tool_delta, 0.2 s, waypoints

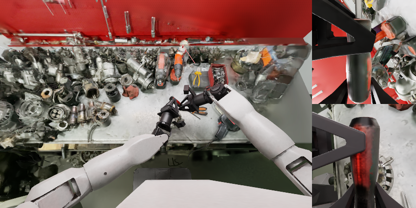R 137 767 317, -76 65 -7, 22 35 91, 26. L 91 731 333, 34 18 92, -56 83 4, 29. Base. Head 0 66. Camera 934, 0 92 40, 100 0 0

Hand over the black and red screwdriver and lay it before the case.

R501498500501500500479 L494496499500499501532 B500500500
